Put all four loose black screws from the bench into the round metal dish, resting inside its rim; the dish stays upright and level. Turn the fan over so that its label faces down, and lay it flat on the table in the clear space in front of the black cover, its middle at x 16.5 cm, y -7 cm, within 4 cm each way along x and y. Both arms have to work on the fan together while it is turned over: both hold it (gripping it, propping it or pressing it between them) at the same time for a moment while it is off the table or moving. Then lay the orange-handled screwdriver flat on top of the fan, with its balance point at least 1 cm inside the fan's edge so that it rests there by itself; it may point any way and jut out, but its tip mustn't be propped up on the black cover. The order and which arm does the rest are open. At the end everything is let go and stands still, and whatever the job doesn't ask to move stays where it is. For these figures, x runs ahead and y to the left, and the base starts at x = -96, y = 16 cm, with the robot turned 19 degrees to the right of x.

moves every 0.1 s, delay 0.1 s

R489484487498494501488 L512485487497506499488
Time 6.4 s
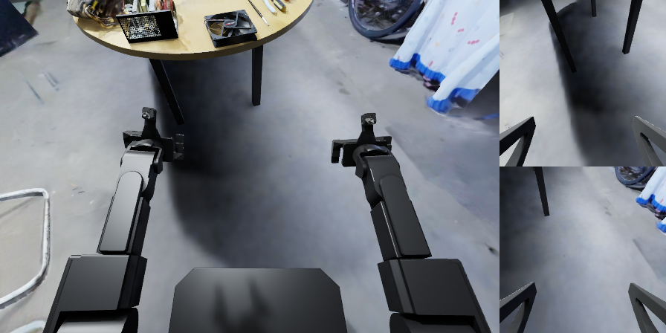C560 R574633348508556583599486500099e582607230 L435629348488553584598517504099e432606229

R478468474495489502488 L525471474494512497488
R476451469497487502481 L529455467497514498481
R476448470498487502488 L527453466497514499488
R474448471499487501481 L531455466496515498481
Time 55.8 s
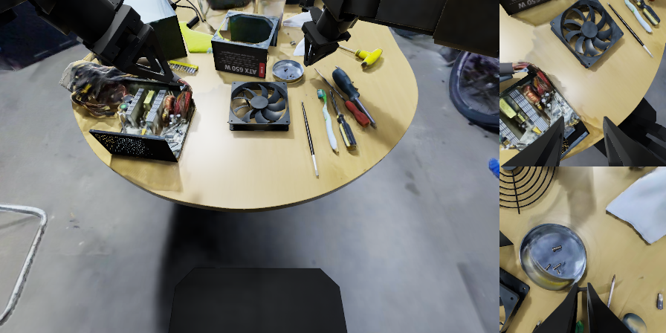C560 R534595382476596516585513550010e583521311 L465561327545588517569477431039e379521274

R489498505
R492500506
R491501505
R490500504e495508501
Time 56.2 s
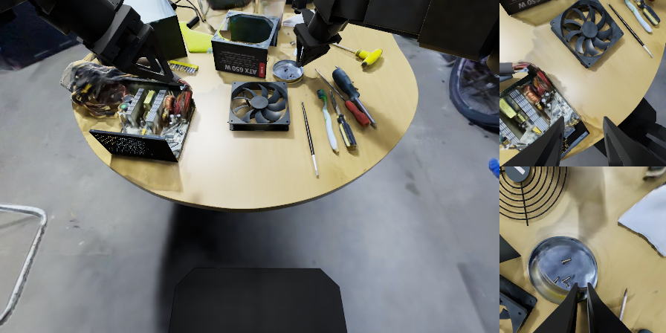C560 R531597383475595516586514549010e580523312 L465561327545588517569477431039e379521274

R492499504e497507501
R493499504501501503491
R493499504
R493497504
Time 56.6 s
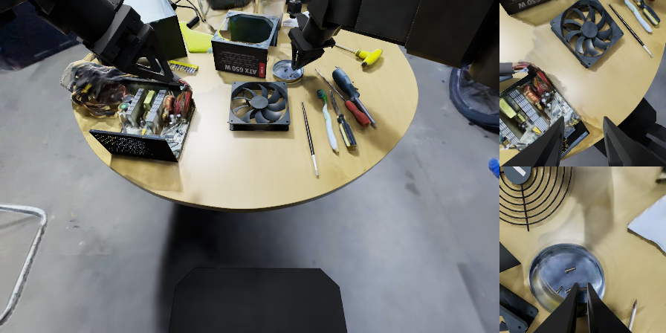C560 R529599384475595517586514549010e578525312 L465561327545588517569477431039e379521274

R494496504
R496494503
R498494503
R498494503
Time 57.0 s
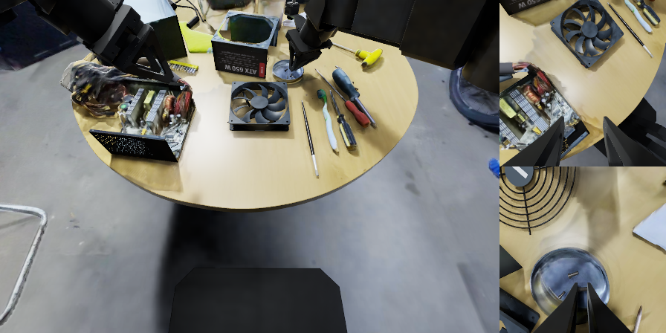C560 R528600384475595517586514549010e577526313 L465561327545588517569477431039e379521274

R498493503
R498494503
R498495502
R499495501
R499496501
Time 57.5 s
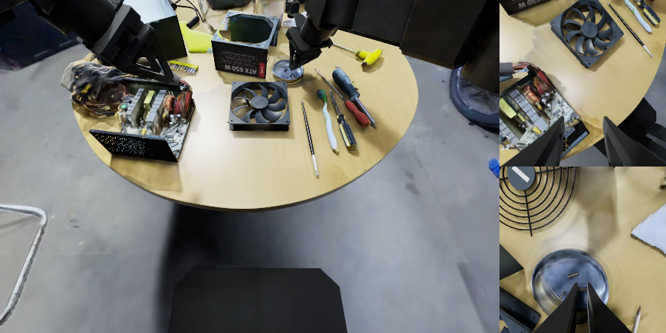C560 R528599384474595517586515549010e577526313 L465561327545588517569477431039e379521274

R499497500
R499498500
R499498500
R500498501
R500498501
R500498501
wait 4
R500499500500500500514
R500499500500500500512
R500496500500500500510
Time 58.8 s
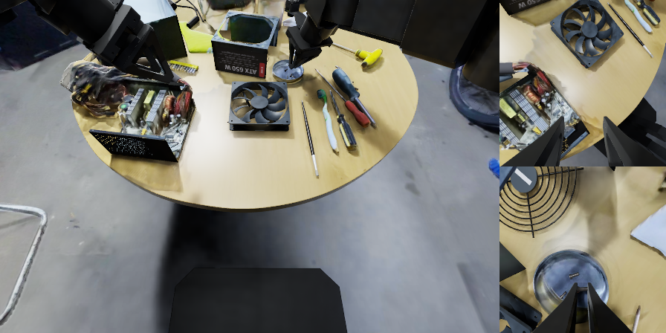C560 R528599385473595518586515549020e577525313 L465561327545588517569477431039e379521274

R500494500
R509486497
R518480494499500499500
R531483491497502496500
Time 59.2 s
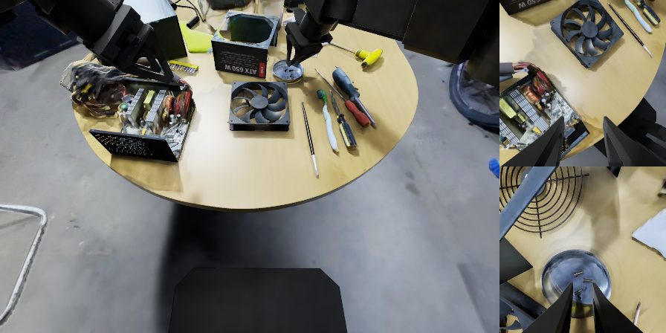C560 R528594383473595516585515551020e579523312 L465561327545588517569477432039e379521274

R542490492496505494500
R542498489495504493500
R540501487494504492500
R541501487494504492500
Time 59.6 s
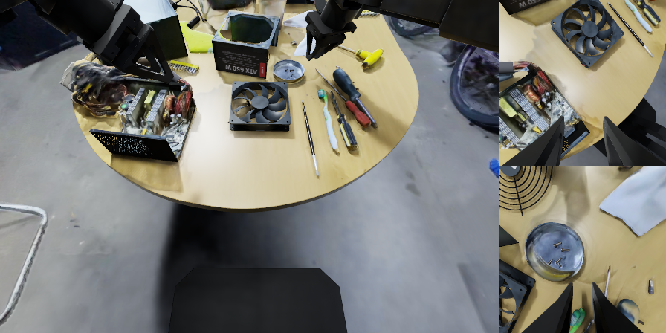C560 R540590381480597513589512545020e587519310 L465561327545588517569477431039e379521274

R542499488495504492500e521496491
R544499488495505491500
R541500488495504493500
R526499493497502495500
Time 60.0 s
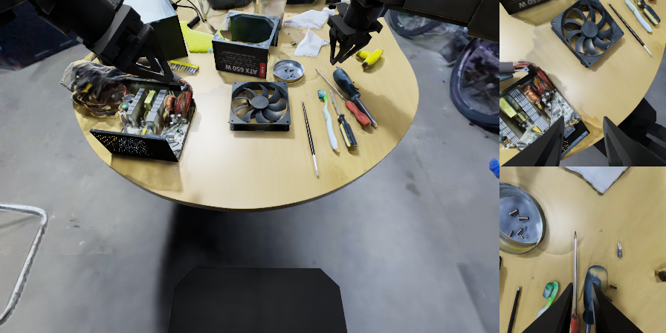C560 R556589376492600505592506538020e593517307 L465561327545588517569477431039e379521274

R525501494498503495500
R526504492497502494500
R529504491496502494500
R523503495498502496500
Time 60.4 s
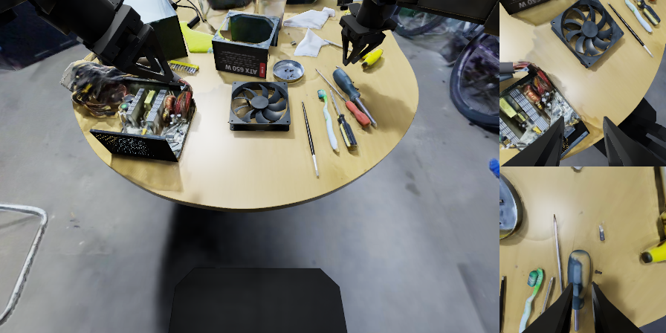C560 R563589374497600501593502536020e596515306 L465561327545588517569477431039e379521274

R514507498e500494500
R511511498e497495501
R511512497499501497500
R509512498
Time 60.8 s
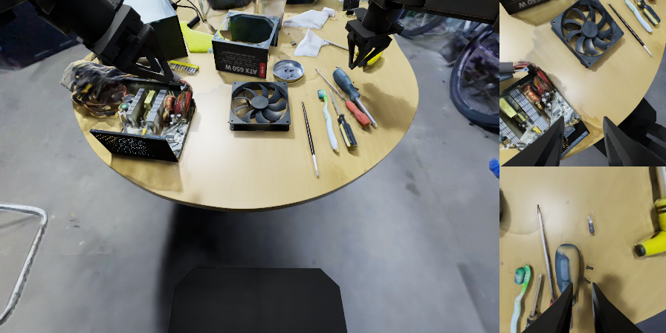C560 R565591373498600501593501536020e596514306 L465561327545588517569477431039e379521274

R509512498
R509514497498502498500
R509517496498501498500
R508516497
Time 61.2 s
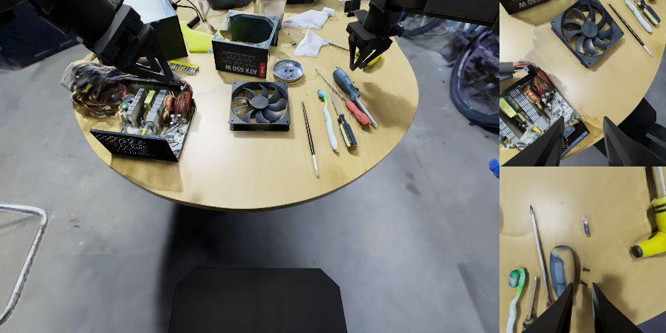C560 R566592374498600502594501535020e596515306 L465561327545588517569477431039e379521274

R505512497
R505508497e496499502
R504507497e496498502
R504504498
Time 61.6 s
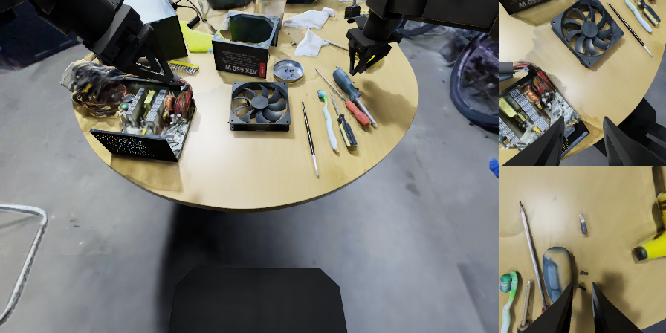C560 R567596373498600500594501534020e595516306 L465561327545588517569477431039e379521274

hold
hold
hold
hold
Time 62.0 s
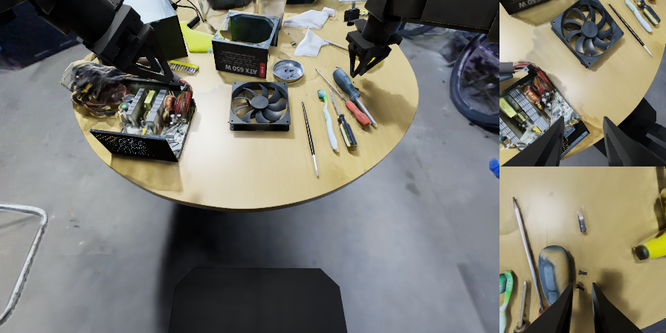C560 R568596373500600500594500535020e595515306 L465561327545588517569477431039e379521274

hold
hold
hold
hold
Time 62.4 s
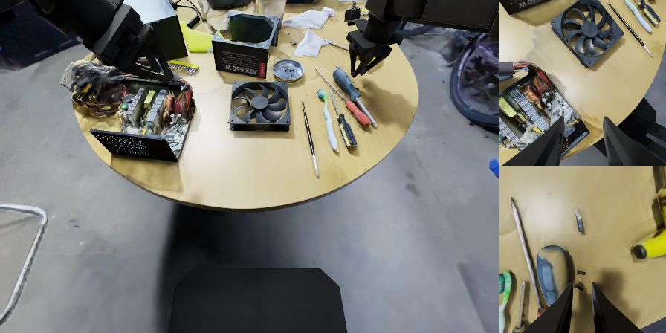C560 R568596373500600500594500534020e595515306 L465561327545588517569477431039e379521274

hold
R501504500
R501507500
R502510499
R501512497
R501514496
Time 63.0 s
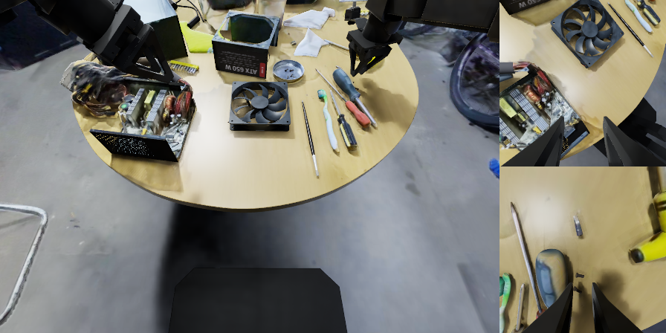C560 R568597374500600502594500534020e594516307 L465561327545588517569477431039e379521274

R501515496
R501512497
R501509497
R501506497
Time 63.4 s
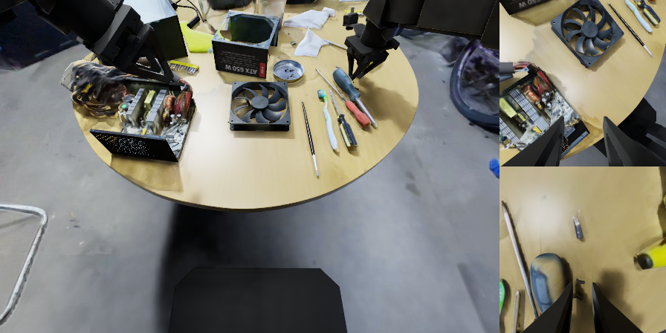C560 R568599374499600501594500534020e594517307 L465561327545588517569477431039e379521274

R500506497
R500506497
R500506497
R501504497
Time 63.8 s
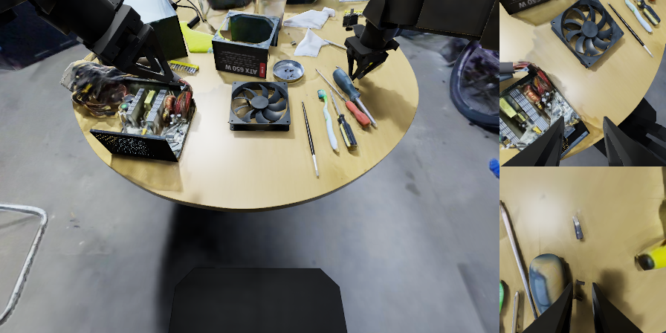C560 R568600373499600501594500534020e594517307 L465561327545588517569477431039e379521274

R501502498
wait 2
R501502499
R501505499
R501506499
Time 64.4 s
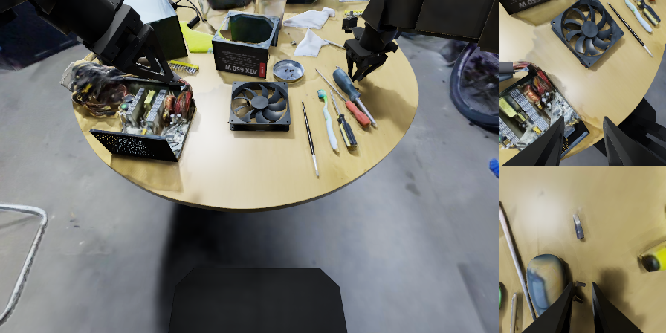C560 R568601373499600501594500534020e594518307 L465561327545588517569477431039e379521274

R501505499
R501503500
R501503501
R501503501
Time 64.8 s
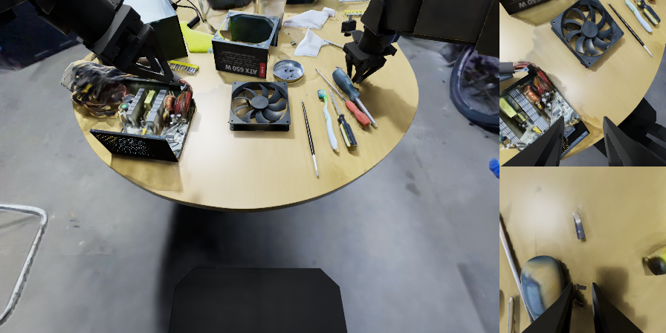C560 R568602373499600500594501535020e594519307 L465561327545588517569477431039e379521274

R501503500
R501503500
R501503500
R501502500
R501502499
R501502499
R501502499
R501502499
R501502499
R501502499
R501502499
R501502499
R501502499500501500479
R501501499500501500479
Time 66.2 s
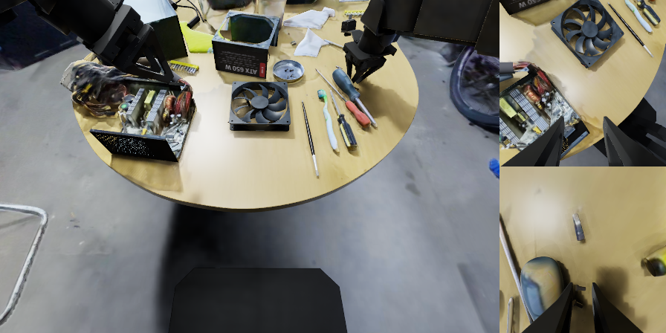C560 R569602373500600501594500534009e594519307 L465561327545588517569477431039e379521274

R498501497499500500491
R499501497499499500491
R498497497499499500491
R498494497
R498487498
R498479498
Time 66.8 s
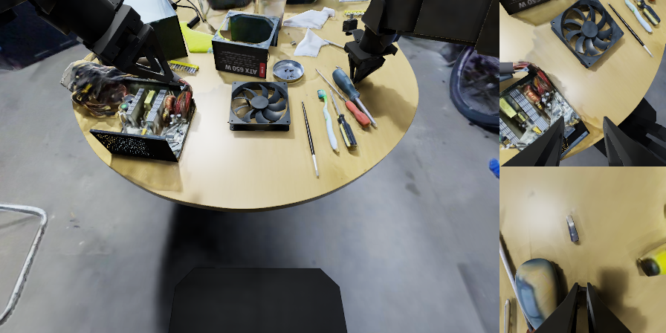C560 R569602373500600500594500534009e594518307 L465561327545588517569477431039e379521274

R495464501501500502491
R492449505503502504491
R485459508505504506491
R475477509505504507491
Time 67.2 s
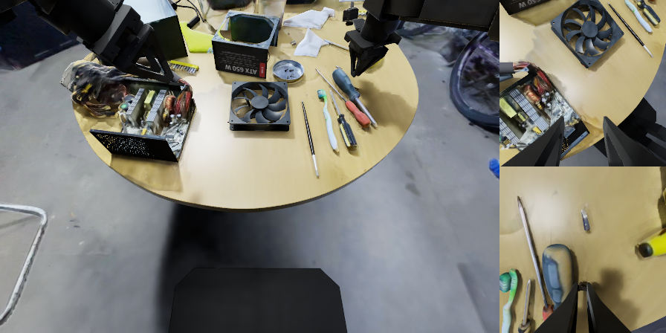C560 R566594373499600500595501532009e594515307 L465561327545588517569477431039e379521274

R465493506503502508491
R461497506503502508491
R458497507504503508491
R460494508504503508491
